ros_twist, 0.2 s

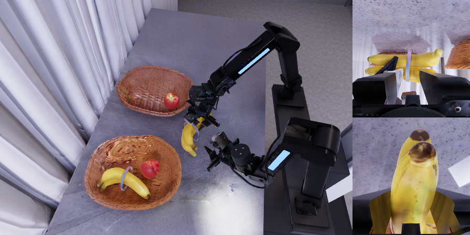R 394 -37 60, 26 29 -92, -76 65 -1, 38. L 337 68 90, 70 -58 -43, 64 77 -1, 29. Camera 407 532 958, 7 -55 -83, -99 -13 0

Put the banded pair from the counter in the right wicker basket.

right_twist: {linear: {x: -0.001, y: 0.001, z: 0.014}, angular: {x: 0.00, y: 0.00, z: 0.00}}
right_gripper: {position: 0.000}
left_twist: {linear: {x: 0.000, y: 0.000, z: 0.000}, angular: {x: 0.00, y: 0.00, z: 0.00}}
left_gripper: {position: 0.030}
